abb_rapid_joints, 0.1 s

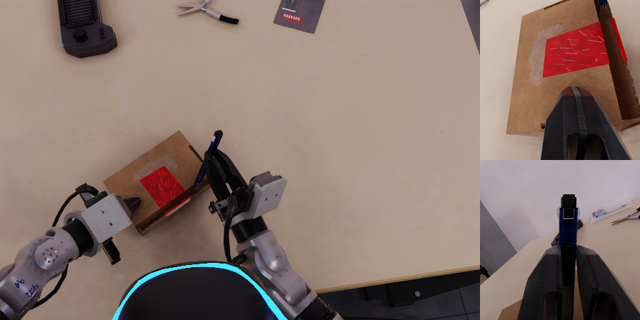R joints -15 -14 31 -7 41 -16 -10, 337 -28 131, 92 33 20, 39 -78 -49, 13. L joints -34 72 -45 -14 -35 6 -13, 303 103 65, 57 -64 -52, -82 -43 -37, 0. Camera 30 -26 815, 40 -5 -92, -13 -99 0
T_ROB_R: MoveAbsJ [-15.4,-13.7,30.8,-6.9,40.7,-15.8,-10.1], vmax, fine, tool0;
T_ROB_R: g_MoveTo 13.0;
T_ROB_L: MoveAbsJ [-33.8,71.9,-44.8,-14.1,-34.9,5.6,-13.5], vmax, fine, tool0;
T_ROB_L: g_MoveTo 0.0;

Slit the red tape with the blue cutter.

T_ROB_R: MoveAbsJ [-14.2,-17.4,30.8,-14.9,42.5,-8.0,-16.3], vmax, fine, tool0;
T_ROB_R: g_MoveTo 0.0;
T_ROB_L: MoveAbsJ [-34.5,72.2,-45.2,-14.4,-35.7,7.5,-14.5], vmax, fine, tool0;
